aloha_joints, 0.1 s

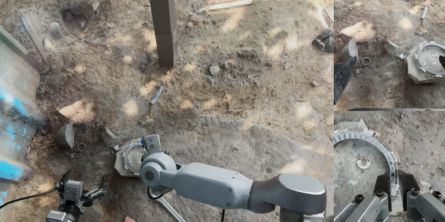R joints -27 71 -58 83 99 -19 60, 374 18 65, 30 6 -95, 20 -98 0, 11. L joints 115 -72 -29 -122 -12 15 -3, 297 211 230, 79 -12 -60, -15 -99 0, 101. Camera 178 -25 1222, 30 0 -96, -1 -100 0
[1.999, -1.260, -0.502, -2.131, -0.206, 0.263, -0.053, 1.00, -0.476, 1.235, -1.020, 1.450, 1.722, -0.331, 1.046, 0.11]

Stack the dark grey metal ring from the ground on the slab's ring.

[1.999, -1.260, -0.502, -2.131, -0.206, 0.263, -0.053, 1.00, -0.474, 1.237, -1.016, 1.445, 1.720, -0.333, 1.043, 0.00]
